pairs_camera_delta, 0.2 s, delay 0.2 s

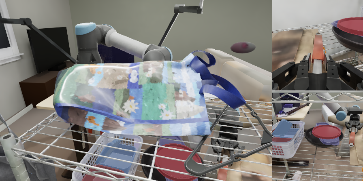R 363 284 671, -46 62 -63, -86 -14 49, 29. Camera 559, 0 -92 -39

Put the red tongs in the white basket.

position x=+0 y=-15 z=-6 rotation rx=+0.0 ry=+0.1 rz=+0.0 grip=-29
